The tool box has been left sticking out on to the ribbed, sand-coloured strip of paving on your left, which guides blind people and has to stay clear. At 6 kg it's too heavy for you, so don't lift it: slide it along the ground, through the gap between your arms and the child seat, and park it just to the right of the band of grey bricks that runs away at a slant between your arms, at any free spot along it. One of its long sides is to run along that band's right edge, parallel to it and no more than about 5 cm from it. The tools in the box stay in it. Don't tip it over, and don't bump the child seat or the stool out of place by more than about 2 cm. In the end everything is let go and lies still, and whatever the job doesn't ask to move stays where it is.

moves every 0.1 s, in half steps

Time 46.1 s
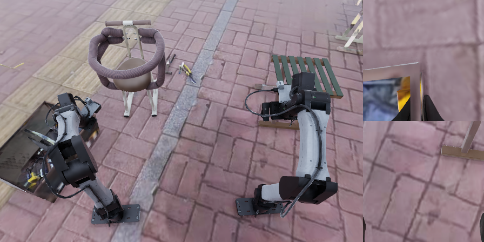C555 R589663379499587549600499503098 L388706399500588547590520462008

L711424460514558439493
L709426459512560439493
L708426458512560439493
L708428458512558439493
L709428454512560439493
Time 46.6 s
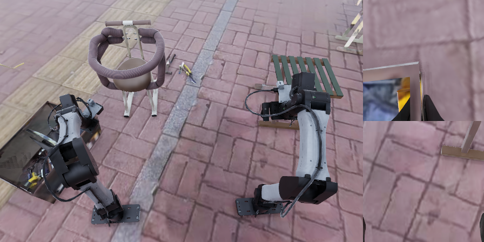C555 R589663379499587549600499503098 L390706397501588547589521459008

L652446474512544452493
L500500500500500500493
L500500500500500500493
L504498500
L507500499
L541484499503510490493
L575470499505520482493
L603458498507528474493
L632444495510534469493
L641438495511538465493
L651432492512540464493
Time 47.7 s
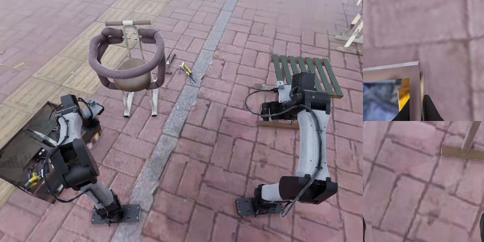C555 R589663379499587549600499503098 L391706397500589546589521459008

L655432489512542461493
L659432486513544459493
L662432484513546457493
L668432482513546457493
L672432478513548457493
L676430475513550455493
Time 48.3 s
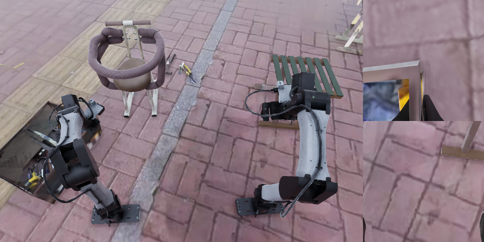C555 R589663379499587549600499503098 L391706396499589546589522459008

L680430473513550455493
L682430472513552455493
L683432470513552455493
L682432467512552452493
L681434466512552452493
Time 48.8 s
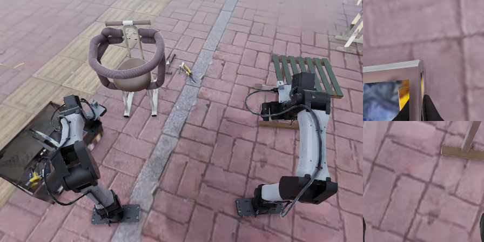C555 R589663379499587549600499503098 L393706395500589545588522457008

L500500500500500500493
L500500500500500500493
L506498501
L507498499
L540494494498510490504
L570488487497518480500
L597484479496524473500
L622478474494530468500
L630476472495532463500
L639474467494534460500
L643474465494536460500
L648474460494536460500
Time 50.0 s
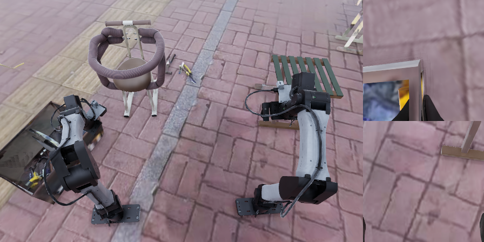C555 R589663379499587549600499503098 L393706395499589545588523457008

L651474458494538460500
L655474455493538458500
L659474451494540456500
L663474448492542455500
L668474444493544453500
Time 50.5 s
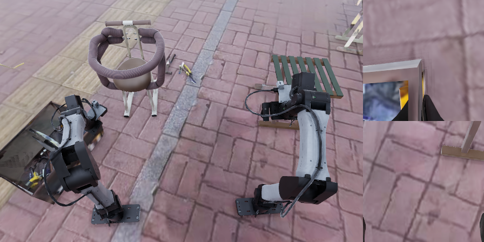C555 R589663379499587549600499503098 L393706395497589545587524458008

L671474441491546452500
L673474438491546452500
L673476438491548452500
L674476436489548451500
L675476434490548450500
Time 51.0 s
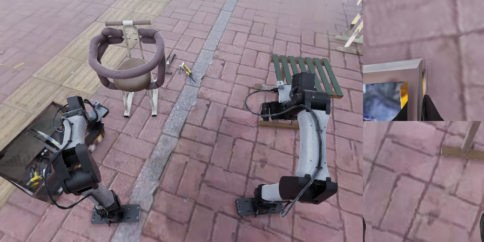C555 R589663379499587549600499503098 L395706394497589545586525456008

L674476431490548450500
L675478430489550449500
L676478428489550449500
L674478427489550449500
L675480425489550449500
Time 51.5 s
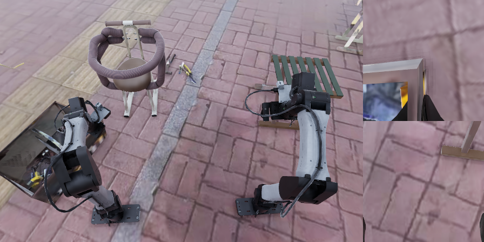C555 R589663379499587549600499503098 L397706392497589546585526454008

L676480423487550448500
L673480424487550448500
L672480423487550448500
L673482421487550448500
L674482420485552447500
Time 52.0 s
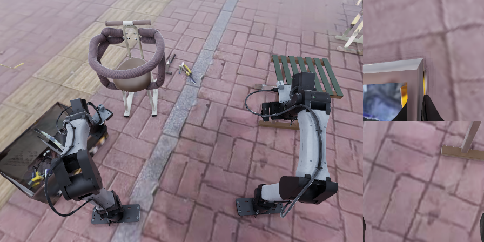C555 R589663379499587549600499503098 L400706390498589545584526452008

L672482419485552447500
L672484419485552447500
L673484417485552447500
L672484414485552447500
L672484414483552446500
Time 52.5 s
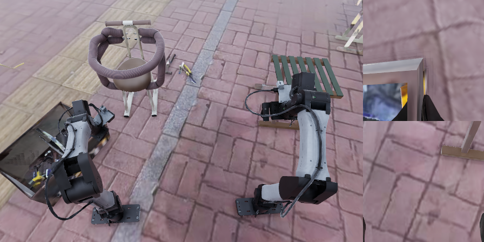C555 R589663379499587549600499503098 L402706388499589545582526450008

L670486413483552446500
L668486412483552446500
L669486411483552446500
L670486409483552446500
L668486408483552446500
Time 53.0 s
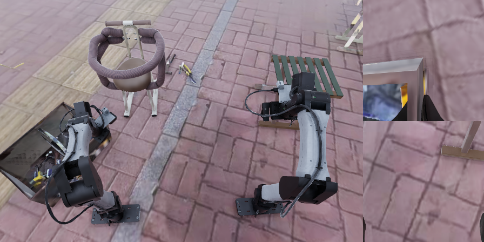C555 R589663379499587549600499503098 L405706386500589545581526447008

L667488407482552445500
L667488407482552445500
L664488408482552445500
L665488406482552445500
L664490403481552447500
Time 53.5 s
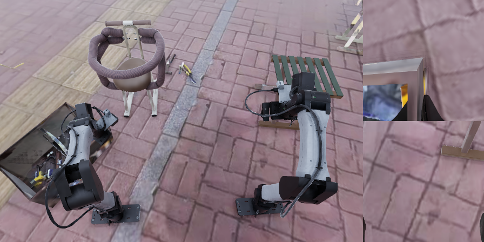C555 R589663379499587549600499503098 L407706383502589545579526445008

L665490402479552446500
L623494434486542459500
L580496468493530471500
L549498488497522480500
L522498505502516488500
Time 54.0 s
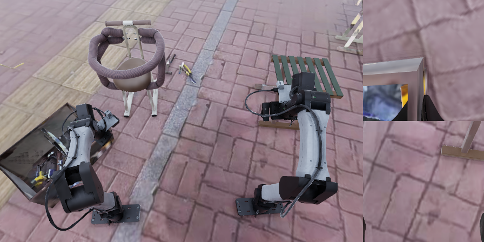C555 R589663379499587549600499503098 L408706382502590544578526443008

L525498504502516488500
L528498503500516487500
L527498501501514489500
L527498501501514489500
L527498501501514489500
L527498501501514489500
L527498501501514489500
L527498501501514489500
L527498501501514489500
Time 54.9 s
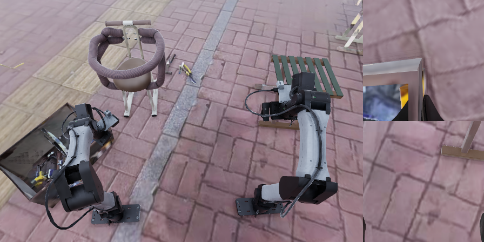C555 R589663379499587549600499503098 L408706382504590544578524443008

L527498501501514489500
L527498501503514490500
L526498502502512492500
L526498502502512492500
L526498502502512492500
L549496489499516486500
L571494477493518478500
L597492465491526470500
L622486458489532460500
L632486452488534458500
L641484448488536455500
L644484442486538454500
L647484440487538452500
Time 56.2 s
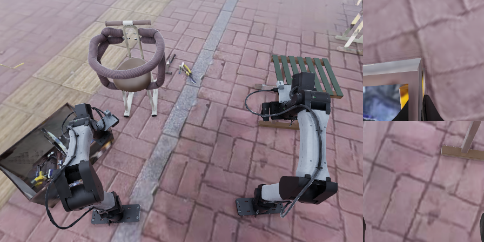C555 R589663379499587549600499503098 L408706382505590544578524442008

L652484435487540452500
L654484432485542451500
L657484429486542450500
L661484427484544449500
L664484421485546447500
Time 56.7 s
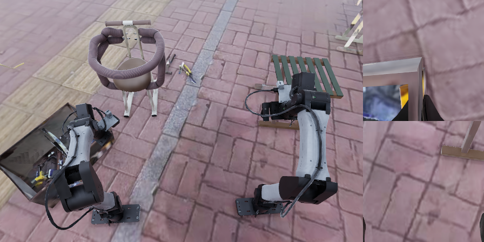C555 R589663379499587549600499503098 L409706382504590543578524442008

L667484419485546447500
L666484418485546447500
L500500500500500500500
hold
L498498508
L502500505
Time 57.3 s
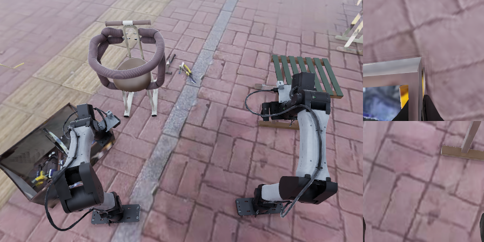C555 R589663379499587549600499503098 L410706381505591542577524441008

L502500505
L502500505
L502500505
L502500505
L525500491497508492500
L549498476492512485500
L567498463489518478500
L586496453486522470500
L593496447485524469500
L601494442482524466500
L602494439482526466500
L604494435482526466500
L609494431483528464500
L611494427481530463500
L615494423481530463500
L617494419481532463500
L622496415479532462500
L625496410479534462500
L625496408479534462500
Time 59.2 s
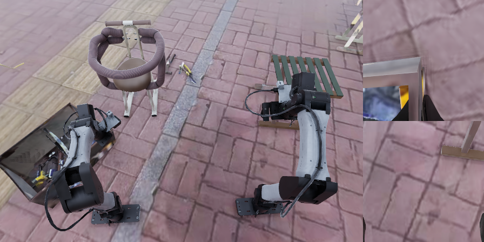C555 R589663379499587549600499503098 L410706381505591542576524440008

L626496406478536461500
L626496403478536461500
L626496403476536460500
L626498399476536460500
L627498397476538460500
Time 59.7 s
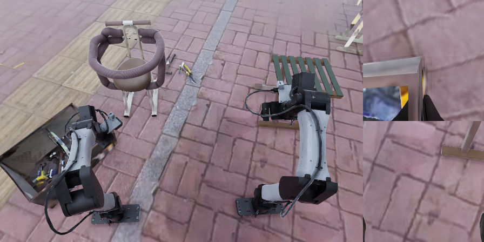C555 R589663379499587549600499503098 L412706379505591542575525439008

L628498395476538460500
L626498394474538459500
L626498394475538457500
L624500394475538457500
L625500392475538457500
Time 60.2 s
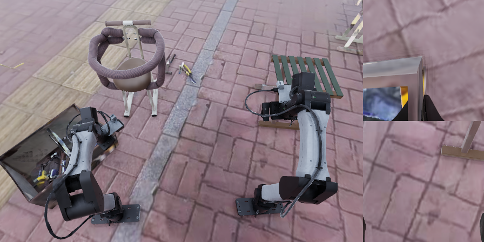C555 R589663379499587549600499503098 L414706377505591542573525436008

L626500390475538457500
L624500389472538458500
L623500391472538458500
L621500390472538458500
L622500388472538458500
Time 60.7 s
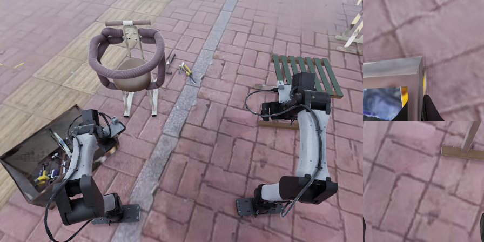C555 R589663379499587549600499503098 L415706374506591542571526435008

L623500386472540458500
L621502385471540457500
L621502387471538457500
L619502386471538456500
L621502383471540457500
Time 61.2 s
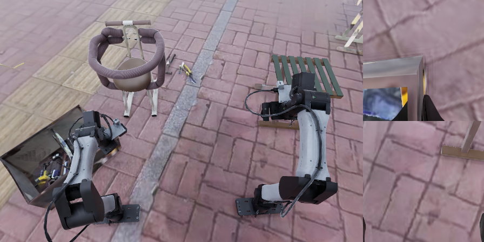C555 R589663379499587549600499503098 L417706372507591542569526432008

L620502380471540457500
L620502380471540457500
L619502382469540456500
L617504381469538456500
L616502383469538456500
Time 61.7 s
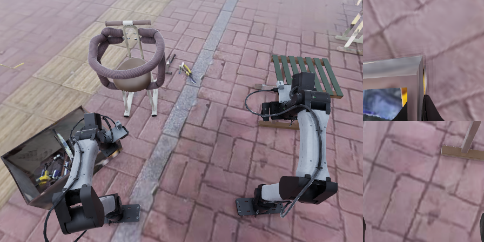C555 R589663379499587549600499503098 L419706369508591541567526430008

L615504380469538456500
L616504378469540456500
L615504377469540456500
L615504377469538456500
L585502416479530466500
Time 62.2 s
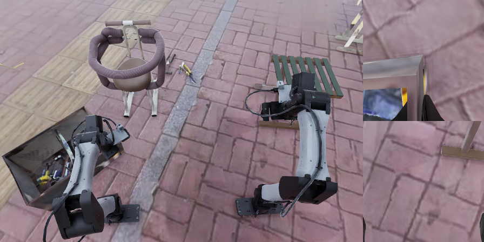C555 R589663379499587549600499503098 L421706366509591541564526428008

L556502455489522478500
L534500482495514484500
L516498504500510491500
L516498504500510491500
L517498502500510491500
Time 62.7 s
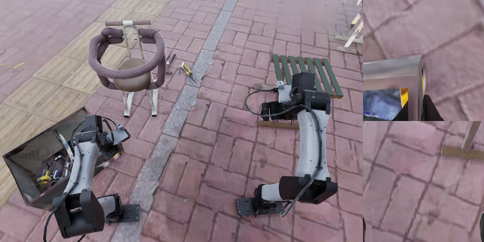C555 R589663379499587549600499503098 L421706366510591539564524427008

L518498500502510492500
L518498500504508493500
L518498500504508493500
L518498500504508493500
L518498500504508493500
L518498500504508493500
L518498500504508493500
L518498500504508493500
L518498500504508493500
L518498500504508493500
L518498500504508493500
L529502484495510488500
L538504466484512483500
L555504448478516477500
L569504433475518471500
L575504426474520468500
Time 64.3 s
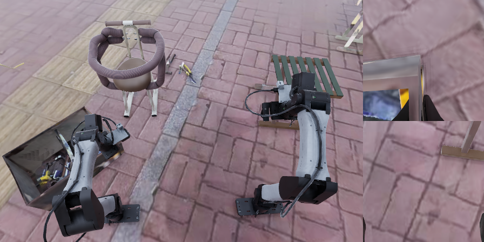C555 R589663379499587549600499503098 L421706366511592538564523426008

L581504419473520465500
L583504415473522465500
L585504412471524464500
L588504406471524464500
L590504403471526464500
L593504397469526464500
L594504394469528464500
L597504389468528463500
L600504383468530463500
L599504380468530463500
L600506379468532463500
L601506377466532462500
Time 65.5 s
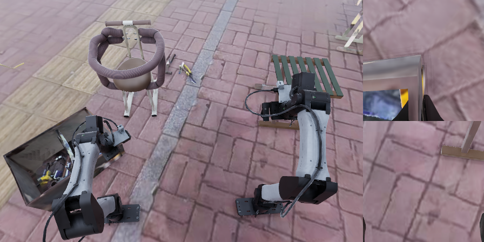C555 R589663379499587549600499503098 L422706364511592538562524425008

L599506376466532462500
L600506374464532461500
L599506372464532461500
L599506372464534461500
L600506370464534461500
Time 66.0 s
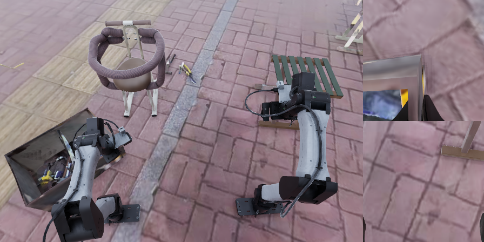C555 R589663379499587549600499503098 L424706362511592538560524424008

L599506369464534461500
L600506367462534460500
L598506366462534460500
L597506368462532460500
L598506366461534462500
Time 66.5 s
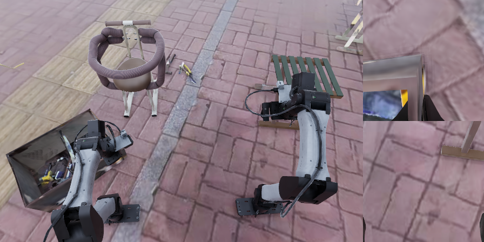C555 R589663379499587549600499503098 L425706359512592538558525422008

L596506365461534462500
L596506365461534462500
L500500500500500500500
L500500500500500500500
L500500509
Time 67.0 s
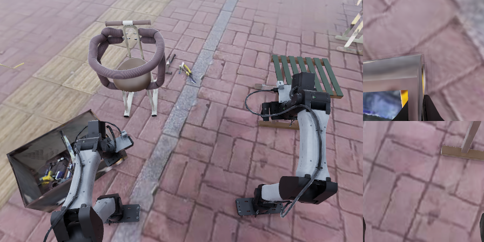C555 R589663379499587549600499503098 L426706358512592537557524421008

L500496504
L500498504
L500496504
L500498504
L500498504
L515502485497506494500
L530504464489510487500
L544506446481512481500
L554508431476514476500
L559508423473516474500
L564508416470516471500
L566508413470518471500
L566508408470518471500
L569508403468520470500
L571508400468520470500
L574508394468522470500
L576508391467522469500
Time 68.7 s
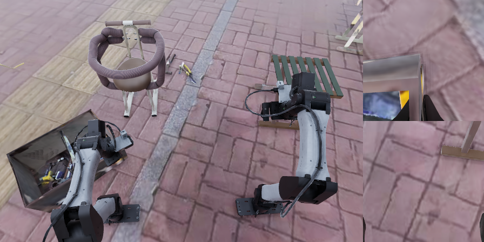C555 R589663379499587549600499503098 L426706358513593536557522421008

L577508384467524469500
L579508381465526468500
L580508379465526468500
L579508376465526468500
L581510373463528467500
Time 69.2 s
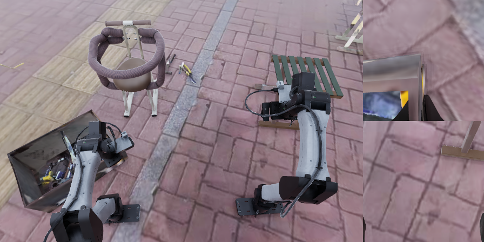C555 R589663379499587549600499503098 L426706357512592536556524421008

L581508373463528467500
L580510370462528469500
L580510370460528468500
L581510368460528468500
L578510369461528466500
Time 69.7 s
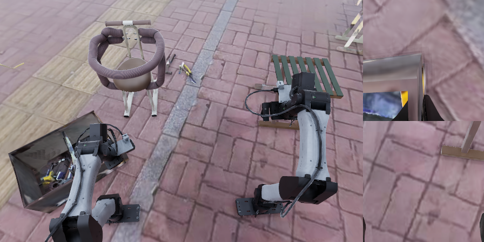C555 R589663379499587549600499503098 L427706355512592536554525419008

L579510368461528466500
L577508367460530465500
L577508367459530467500
L577510367459530467500
L578508365459530467500
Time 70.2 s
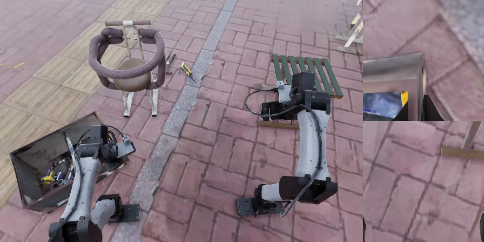C555 R589663379499587549600499503098 L428706352513592536552525418008

L577508362459530467500
L577510362459530467500
L576508364459530467500
L574508365459530467500
L573508366459528467500
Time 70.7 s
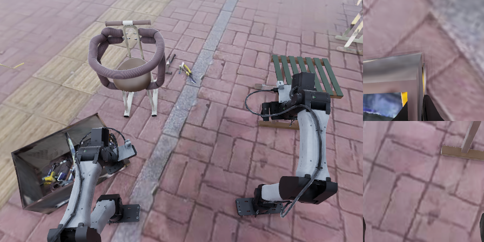C555 R589663379499587549600499503098 L430706349514593535549525416008

L573508366459528467500
L572508364459528467500
L572508364459530467500
L572508364459528467500
L570508363459528467500
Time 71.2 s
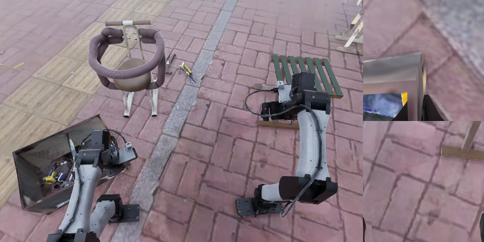C555 R589663379499587549600499503098 L431706346514593535546525415008

L570508363459528467500
L568508366457528466500
L569506360458528464500
L553504404471524473500
L537504443484518483500
